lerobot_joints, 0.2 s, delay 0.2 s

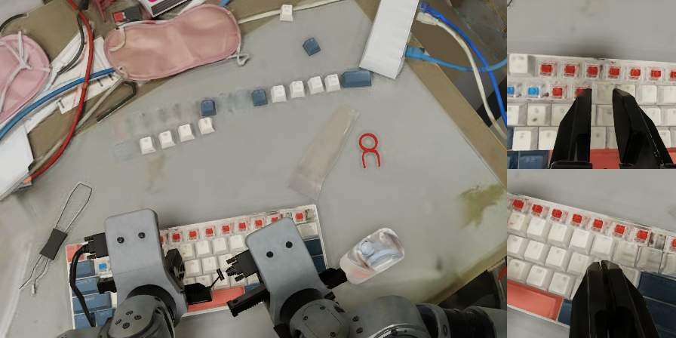R joints -22 -32 49 -39 73 32 -71, 208 -44 42, 67 16 -73, 15 -99 -9, 0. L joints -26 31 -26 -32 -97 50 77, 241 57 43, 55 -18 -82, -14 -98 13, 15. Camera 118 -5 715, 27 -9 -96, -31 -95 0
{"right_j1.pos": -21.9, "right_j2.pos": -32.3, "right_j3.pos": 48.7, "right_j4.pos": -39.5, "right_j5.pos": 73.2, "right_j6.pos": 31.8, "right_j7.pos": -70.5, "right_grip.pos": 0, "left_j1.pos": -26.0, "left_j2.pos": 31.2, "left_j3.pos": -26.4, "left_j4.pos": -31.7, "left_j5.pos": -96.9, "left_j6.pos": 50.4, "left_j7.pos": 77.3, "left_grip.pos": 18}

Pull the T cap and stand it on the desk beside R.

{"right_j1.pos": -22.1, "right_j2.pos": -32.6, "right_j3.pos": 48.5, "right_j4.pos": -39.1, "right_j5.pos": 74.7, "right_j6.pos": 32.6, "right_j7.pos": -71.0, "right_grip.pos": 0, "left_j1.pos": -27.8, "left_j2.pos": 30.7, "left_j3.pos": -25.0, "left_j4.pos": -36.5, "left_j5.pos": -100.3, "left_j6.pos": 49.7, "left_j7.pos": 82.6, "left_grip.pos": 0}
